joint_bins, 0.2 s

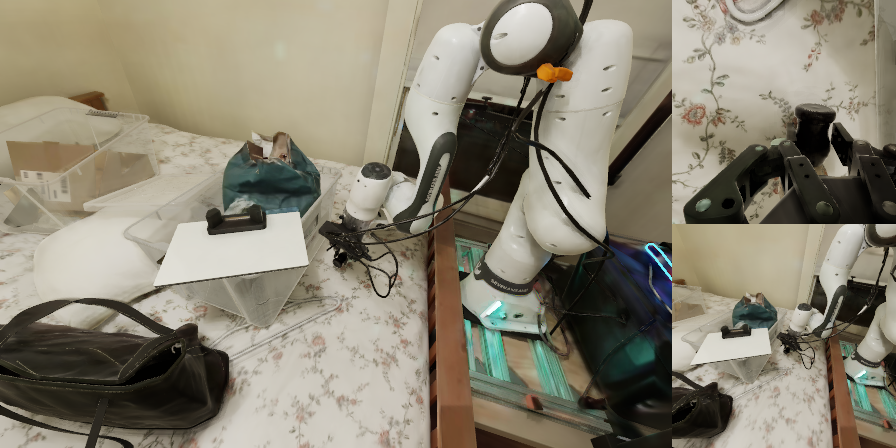R joints -7 21 -8 -152 -50 184 145, 422 -38 57, 16 -3 -99, 94 -30 16, 38. Camera 331 547 698, 16 -75 -65, -96 -27 8

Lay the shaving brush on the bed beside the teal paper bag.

136 136 122 132 130 133 130 0
